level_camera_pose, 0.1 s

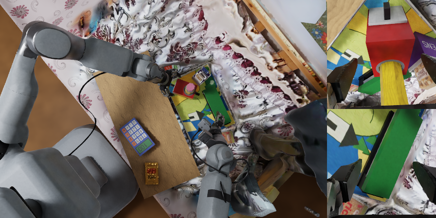R 211 1236 21, 11 86 50, 56 -47 68, 67. L 46 1250 165, 49 86 -13, 34 -5 94, 81. Camera 1390, -1 100 5, 100 1 0
R553809255511586550556453568067 L512813291549586487534495594081

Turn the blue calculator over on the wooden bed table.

R547808253507586551557455568100 L511811292550586487534494594082
